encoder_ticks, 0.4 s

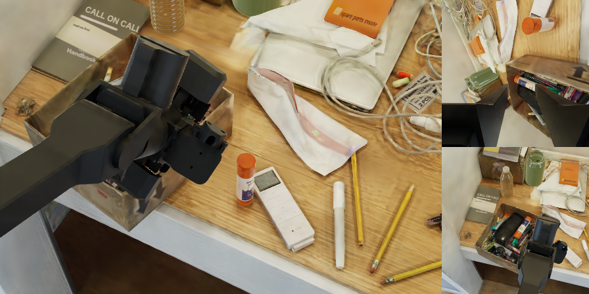R joints 0 97 72 -22 -4 101, 462 16 177, 68 8 -73, -72 19 -66, 37. Camera 15 -312 932, 48 29 -83, 52 -85 0
2050,3147,2863,1800,1999,3200,37

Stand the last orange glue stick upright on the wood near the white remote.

2157,3271,3077,1546,2070,2799,37
